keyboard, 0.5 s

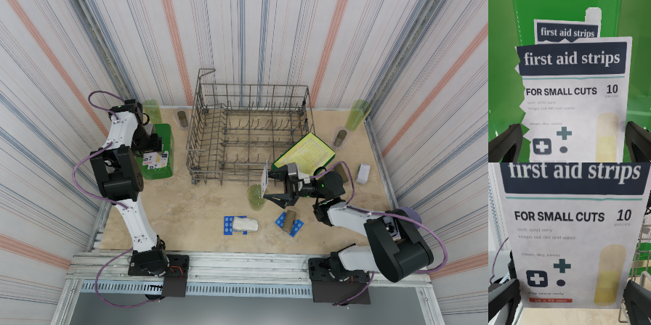R 67 700 361, -99 -11 2, 2 2 100, 74. L -368 838 570, 2 100 5, 99 -3 14, 74. Camera 952, 0 84 54, 100 0 0

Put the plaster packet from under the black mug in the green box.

R> x5 L> f33 w1 k1 x4
